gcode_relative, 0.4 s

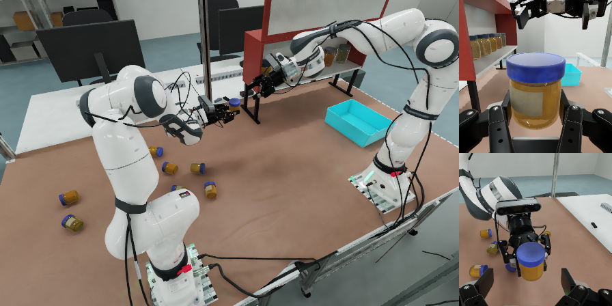R 476 -28 379, 19 86 -47, 98 -22 0, 88. L 494 38 297, 4 -100 0, -100 -4 0, 53. Camera -399 491 950, 66 -31 -69, -42 -91 1

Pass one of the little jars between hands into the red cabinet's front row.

T2 G91 G1 X0.2 Y-0.3 Z0.2 A0.1 B0.1 C0.0 S11.8
